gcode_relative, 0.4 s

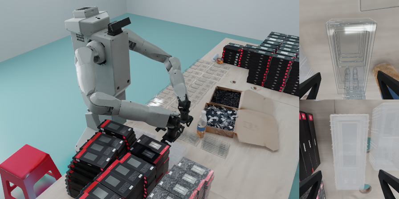R 664 -237 171, -11 0 -99, 5 100 0, 89. L 639 34 96, 10 -1 -100, 12 99 0, 89. Camera 1208 -1300 1326, -45 69 -56, 84 54 0

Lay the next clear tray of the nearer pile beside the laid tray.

T1 G91 G1 X0.0 Y0.0 Z0.0 A0.0 B0.0 C0.0 S90.0
T2 G91 G1 X0.9 Y-1.8 Z-4.7 A0.0 B-0.1 C0.2 S90.0
